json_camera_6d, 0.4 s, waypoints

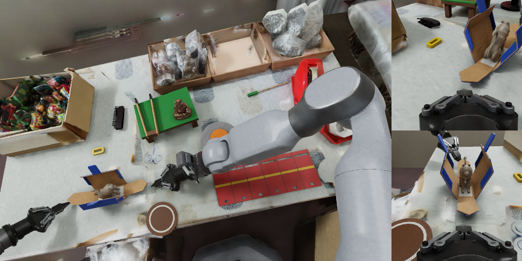R -152 197 860, -76 41 51, -16 -87 46, 0. L -457 262 878, 62 -32 72, 74 56 -38, 0. Camera 851, -14 -43 -89
{"right": {"position": [-0.152, 0.197, 0.860], "rotation": [-0.635, -0.261, -0.728, -0.164, -0.874, 0.457], "gripper": 0.000}, "left": {"position": [-0.457, 0.262, 0.878], "rotation": [0.278, -0.764, -0.582, 0.736, 0.559, -0.382], "gripper": 0.000}}

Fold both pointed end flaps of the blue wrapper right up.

{"right": {"position": [-0.180, 0.199, 0.863], "rotation": [-0.634, -0.252, -0.731, -0.167, -0.878, 0.448], "gripper": 0.000}, "left": {"position": [-0.436, 0.257, 0.874], "rotation": [0.274, -0.765, -0.583, 0.735, 0.558, -0.387], "gripper": 0.000}}
